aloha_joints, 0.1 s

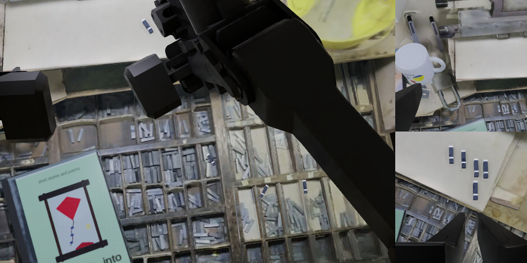R joints 29 106 96 -46 1 1, 418 -1 176, 49 25 -83, 47 -88 1, 9. L joints -1 70 74 -45 1 -1, 349 224 276, 76 -2 -65, -1 -100 2, 86. Camera 98 12 797, 33 -2 -94, -5 -100 0
[-0.010, 1.214, 1.285, -0.779, 0.011, -0.014, 1.00, 0.507, 1.850, 1.669, -0.804, 0.016, 0.009, 0.11]

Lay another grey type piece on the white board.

[-0.010, 1.214, 1.285, -0.779, 0.011, -0.014, 1.00, 0.515, 1.757, 1.555, -0.728, 0.022, 0.015, 0.13]
